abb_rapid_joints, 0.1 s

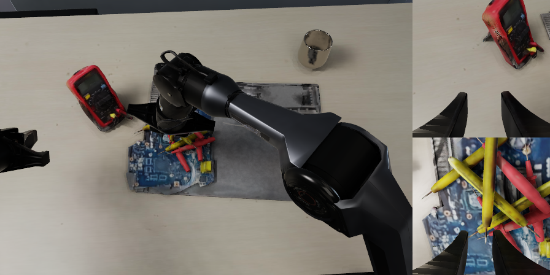R joints 52 126 -103 3 61 56, 330 57 82, 14 12 -98, -20 -97 -15, 22. L joints 19 61 -34 -51 38 67, 287 311 166, 72 -14 -68, -19 -98 0, 29. Camera -18 -3 715, 46 -2 -89, -4 -100 0
T_ROB_R: MoveAbsJ [51.9,126.0,-102.7,3.0,61.4,56.3], vmax, fine, tool0;
T_ROB_R: g_MoveTo 21.5;
T_ROB_L: MoveAbsJ [19.0,60.8,-34.0,-50.8,38.1,66.7], vmax, fine, tool0;
T_ROB_L: g_MoveTo 28.8;

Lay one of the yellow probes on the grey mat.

T_ROB_R: MoveAbsJ [52.0,129.8,-107.1,2.8,65.1,56.9], vmax, fine, tool0;
T_ROB_R: g_MoveTo 21.7;
T_ROB_L: MoveAbsJ [19.0,60.8,-34.0,-50.8,38.0,66.7], vmax, fine, tool0;
T_ROB_L: g_MoveTo 29.4;
